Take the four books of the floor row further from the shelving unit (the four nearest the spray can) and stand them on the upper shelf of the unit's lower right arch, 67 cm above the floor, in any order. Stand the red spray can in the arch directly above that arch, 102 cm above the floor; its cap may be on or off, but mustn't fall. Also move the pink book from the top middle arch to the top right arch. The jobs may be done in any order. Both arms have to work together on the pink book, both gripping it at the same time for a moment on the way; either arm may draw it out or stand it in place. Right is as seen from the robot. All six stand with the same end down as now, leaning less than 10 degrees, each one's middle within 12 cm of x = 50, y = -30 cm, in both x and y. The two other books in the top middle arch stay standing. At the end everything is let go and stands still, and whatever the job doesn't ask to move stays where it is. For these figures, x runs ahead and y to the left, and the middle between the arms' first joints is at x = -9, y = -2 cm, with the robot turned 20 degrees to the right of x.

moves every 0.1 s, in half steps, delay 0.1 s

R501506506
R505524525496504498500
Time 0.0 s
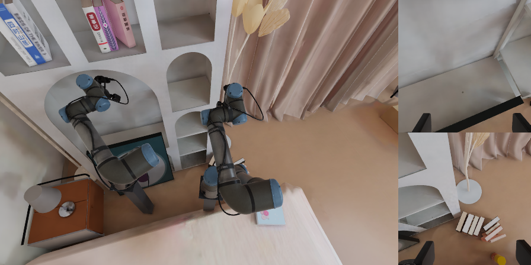C555 R545734459505589544600498492087 L360732475503588546600500493088

R512552550493508495500
R519584573487512494500
R530616588483514492500
R541646596479516489500
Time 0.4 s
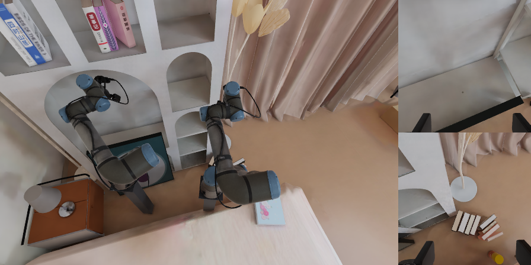C555 R547744468510592539599495487087 L360732475503588546600500493088

R551674593477520489500
R561698582477520489500
R569720563475522487500
R578734540473520487500
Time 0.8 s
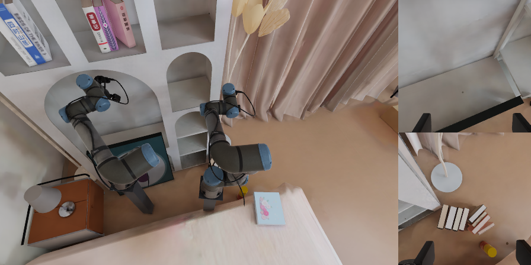C555 R557777484520595524596485477087 L360732475503588546600500493088

R581740514471522486500
R582738488473520489500
R577728463473520489500
R573712442475518489500
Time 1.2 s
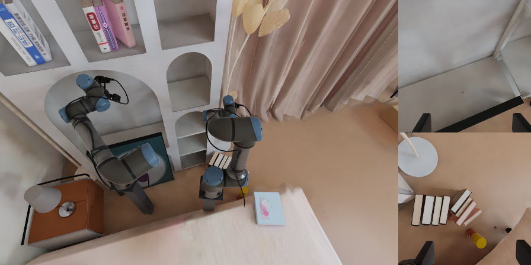C555 R571820486530595504591473468087 L360732475503588546600500493088

R565690429477516489500
R556662424481512492500
R543630429485510494500
R529594441489508495500
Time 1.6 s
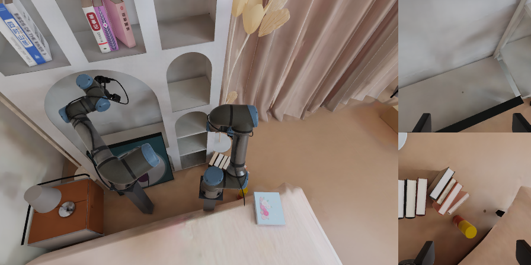C555 R583854474535593488586463464087 L360732475503588546600500493088

R519556462492506497500
R508524483
R502506496
hold
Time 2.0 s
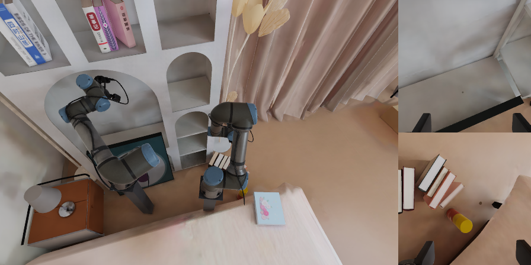C555 R586864468536591482584460463087 L360732475503588546600500493088

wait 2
R502506504
R506520515504502498500
R513540528511508495500
R521562539515514492500
R528584548517518492500
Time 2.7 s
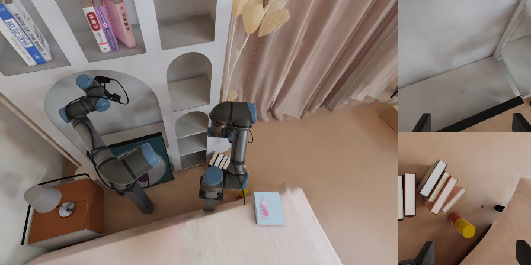C555 R587868471538591485582460459087 L360732475503588546600500493088

R534604550521520490500
R538622549526522489500
R540636539527526489500
R543648527529528489500
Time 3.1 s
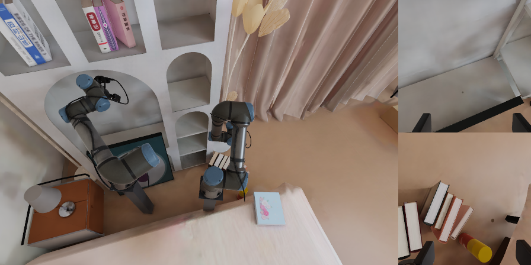C555 R593888480542591493573462444087 L360732475503588546600500493088

R543658511531530490500
R543662493534530488500
R540660473534530488500
R538654452533530490500
